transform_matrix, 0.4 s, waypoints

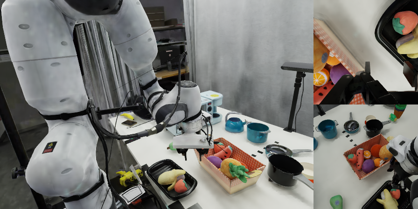R 406 77 142, 10 12 -99, -76 65 0, 56. Camera 34 -410 614, 41 85 -33, 87 -47 -13
matrix: -0.644 -0.758 0.101 0.406 -0.748 0.652 0.123 0.077 -0.159 0.003 -0.987 0.142; gripper: 0.056

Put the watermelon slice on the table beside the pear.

matrix: -0.951 -0.168 0.258 0.485 -0.128 0.978 0.164 0.078 -0.280 0.123 -0.952 0.154
